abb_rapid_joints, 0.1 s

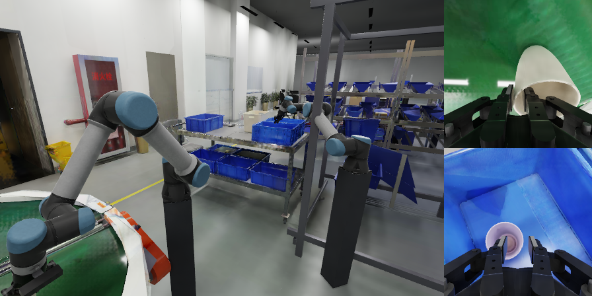R joints -188 -27 31 -120 -79 -22, 981 -556 222, 45 13 -88, 29 -96 0, 30. L joints -55 -50 104 -148 -115 -99, -383 1086 18, 31 29 -91, -69 72 0, 14. Camera -1053 665 646, 91 -27 -30, -29 -96 0
T_ROB_R: MoveAbsJ [-187.9,-27.0,30.9,-119.8,-78.7,-22.3], vmax, fine, tool0;
T_ROB_R: g_MoveTo 30.1;
T_ROB_L: MoveAbsJ [-54.8,-49.7,103.7,-147.9,-114.6,-99.1], vmax, fine, tool0;
T_ROB_L: g_MoveTo 13.7;

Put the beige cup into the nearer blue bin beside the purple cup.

T_ROB_R: g_MoveTo 29.9;
T_ROB_L: MoveAbsJ [-54.9,-50.1,104.0,-147.7,-114.6,-98.8], vmax, fine, tool0;
T_ROB_L: g_MoveTo 0.0;
